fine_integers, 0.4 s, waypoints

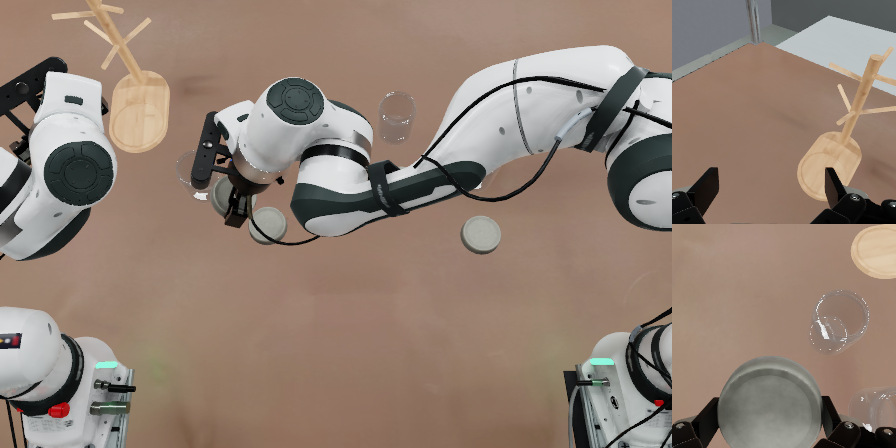R 294 212 180, 5 41 -91, 99 -13 0, 83. L 371 473 329, 61 50 -62, 64 -77 1, 89. Camera -91 17 1042, 36 1 -93, -1 -100 -1
29399,21229,18022,-21272,-18617,-4537,8274,37071,47328,32855,-24388,-8785,-11863,8860

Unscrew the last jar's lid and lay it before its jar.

27337,25497,13817,-21358,-18269,-4735,4244,37778,48094,36175,-23759,-8787,-12397,8860
